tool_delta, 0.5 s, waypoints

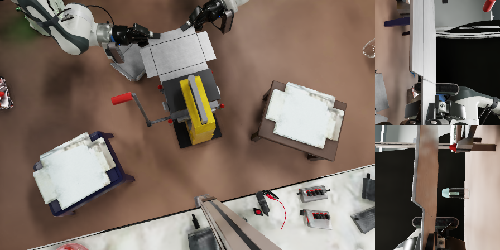R -119 868 538, 100 -3 -5, 3 100 -3, 3. L -14 869 573, -82 0 -57, -1 -100 2, 3. Camera 1078, 0 98 21, 100 0 0

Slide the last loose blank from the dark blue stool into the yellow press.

R613510544500500501497 L616491536500500499497
